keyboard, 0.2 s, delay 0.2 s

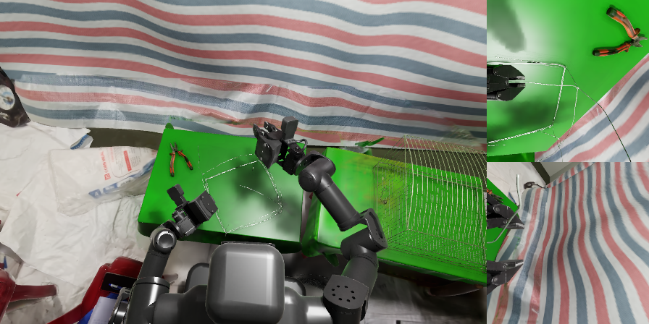R 73 1036 640, -49 30 82, 86 31 40, 43. L -138 1259 427, 30 68 67, 78 -58 24, 4. Camera 1340, 1 90 43, 100 -1 0

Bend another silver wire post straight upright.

R> d1 r1 s3 i4 e1 j2 z2 L> x4
